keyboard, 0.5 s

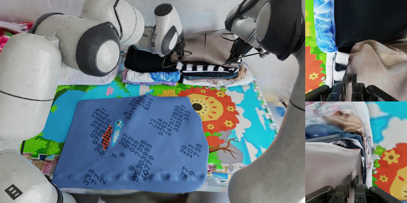R 395 593 824, -15 94 31, -12 29 -95, 10. L 160 596 865, 34 85 40, -9 -40 91, 11. Camera 772, 0 74 68, 100 -1 0

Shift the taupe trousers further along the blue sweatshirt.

R> r6 s1 x10 L> r6 x11
